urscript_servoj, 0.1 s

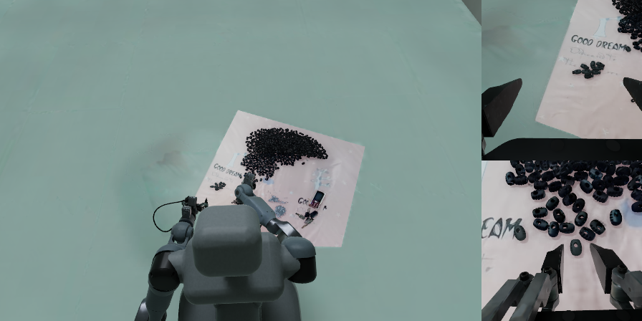R joints -41 86 -12 57 59 -17 51, 568 -97 47, 54 -18 -82, -32 -95 -1, 30. L joints 93 -69 -26 -116 -17 29 -5, 415 218 228, 80 -11 -59, -15 -99 -1, 101. Camera -85 -37 1595, 47 0 -88, -4 -100 -2
servoj([-0.7209, 1.5082, -0.2049, 1.0022, 1.0305, -0.2963, 0.8815]) # right
rq_move(180) # right
servoj([1.6200, -1.2072, -0.4519, -2.0225, -0.3020, 0.4996, -0.0898]) # left
rq_move(0) # left

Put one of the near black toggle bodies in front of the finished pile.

servoj([-0.7044, 1.4955, -0.2384, 0.9954, 1.0513, -0.2843, 0.8892]) # right
rq_move(181) # right
